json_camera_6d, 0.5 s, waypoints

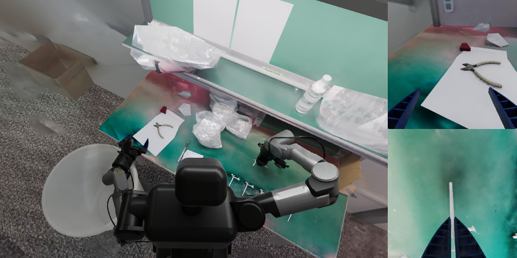R 373 188 1181, 0 48 88, -58 72 -39, 4. L -326 56 1219, 27 -68 68, 96 26 -13, 102. Camera 1185, 1 -48 -88
{"right": {"position": [0.373, 0.188, 1.181], "rotation": [0.817, 0.508, -0.273, -0.577, 0.716, -0.394], "gripper": 0.004}, "left": {"position": [-0.326, 0.056, 1.219], "rotation": [0.092, -0.688, -0.720, 0.958, 0.260, -0.125], "gripper": 0.102}}

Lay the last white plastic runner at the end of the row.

{"right": {"position": [0.290, 0.199, 1.167], "rotation": [0.391, 0.810, -0.437, -0.920, 0.338, -0.196], "gripper": 0.000}, "left": {"position": [-0.326, 0.056, 1.219], "rotation": [0.092, -0.688, -0.720, 0.958, 0.260, -0.125], "gripper": 0.102}}
